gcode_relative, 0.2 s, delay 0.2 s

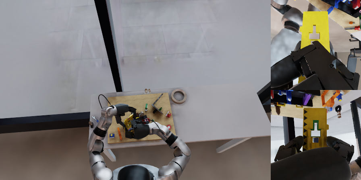R 288 24 186, 62 61 -49, -65 75 11, 52, tips -13 45 129, -15 106 126, -47 34 57. L 300 22 221, -68 -49 -55, 65 -75 -13, 59, tips 30 42 121, 33 111 127, 51 33 44. Camera -41 -21 1173, 49 0 -87, -3 -100 -2

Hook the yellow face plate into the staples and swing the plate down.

T1 G91 G1 X0.8 Y1.4 Z0.1 A0.5 B0.1 C-0.1 S41.5
T1 M100 (thumb) 0.3 2.0 -0.1
T1 M100 (index) 0.4 -1.6 -0.1
T2 G91 G1 X0.0 Y0.0 Z0.0 A0.0 B0.0 C0.0 S15.2
